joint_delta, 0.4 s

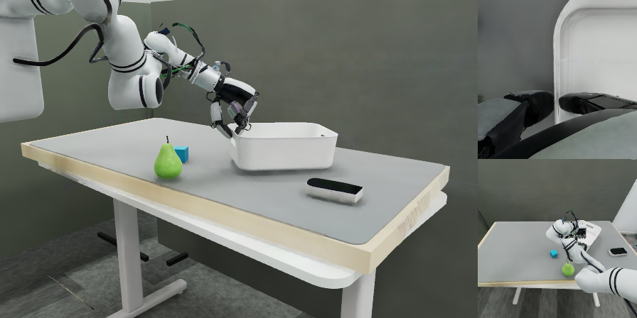R joints 42 -99 -108 73 -54 -94 40, 438 -10 86, -2 -1 -100, 62 -78 -1, 3, tips -14 53 151, -13 82 156, -17 65 85, -34 67 76, -52 69 66. Camera -564 -546 347, 85 44 -28, 46 -89 0

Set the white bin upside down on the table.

R645481526544494386371497t500500500
